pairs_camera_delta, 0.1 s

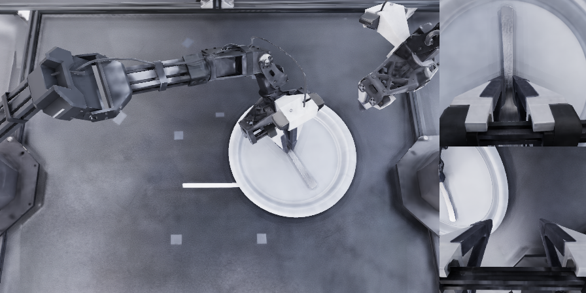R 295 -88 748, -22 41 89, 84 -39 38, 53. L 142 1 808, 33 75 57, -86 49 -14, 8. Camera 790, 0 -29 -96

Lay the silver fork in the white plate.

R: position x=+0 y=+0 z=+0 grip=-1 | L: position x=+0 y=+0 z=-4 rotation rx=+0.3 ry=+0.0 rz=+0.0 grip=+22
